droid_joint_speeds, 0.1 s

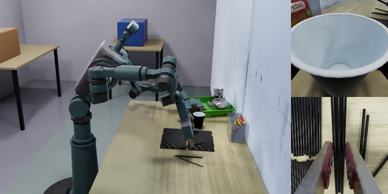R joints 38 69 127 100 57 -40 -72, 671 -282 58, 29 -2 -96, -12 -99 -2, 12. L joints -143 -95 119 -82 -57 50 56, 762 42 65, 32 -88 -34, -94 -34 -1, 67. Base. Camera 387 -1815 881, 2 94 -34, 100 -3 0

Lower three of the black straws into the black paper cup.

[0.10, 0.00, -0.16, 0.35, -0.92, -0.22, 0.74, 0.89, 0.00, 0.00, 0.00, 0.00, 0.00, 0.00, 0.00, 0.23, 0.000, 0.000, 0.00]
